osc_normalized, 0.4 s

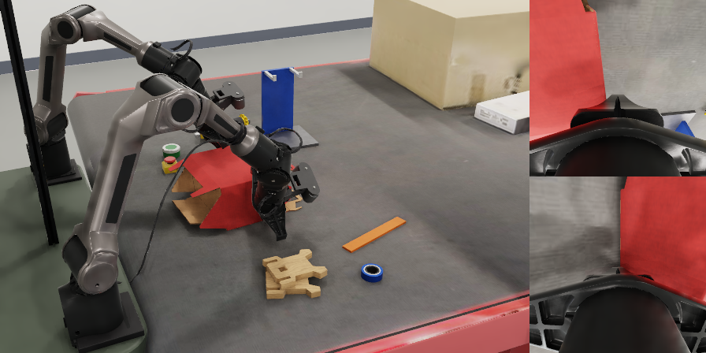R 383 -131 15, 11 53 -84, -5 85 53, 0. L 366 96 88, 42 18 -89, -5 98 17, 0. Camera -63 -1136 692, 35 81 -47, 92 -40 0

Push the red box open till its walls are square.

[0.000, 0.000, 0.000, -0.001, -0.001, -0.007, 1.00, 0.003, -0.045, 0.008, -0.003, 0.011, 0.002, 1.00]
